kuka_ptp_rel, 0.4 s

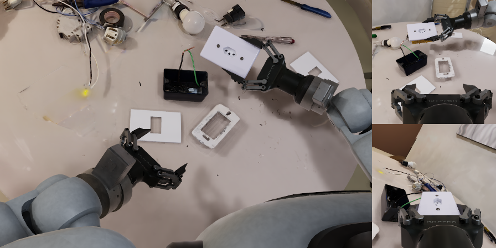R joints -64 54 11 94 0 15 -31, 528 -96 116, 63 76 -18, 71 -46 53, 79. L joints 95 -19 -4 -137 -42 15 -11, 302 72 109, 56 -62 -55, -75 -67 0, 100. Camera -5 200 850, 42 -20 -88, -10 -98 18

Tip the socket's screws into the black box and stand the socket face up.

R: PTP_REL {A1 6.82, A2 5.91, A3 -6.36, A4 -4.18, A5 -18.02, A6 11.23, A7 2.12}
R: GRIP(59.8)
L: GRIP(101.8)
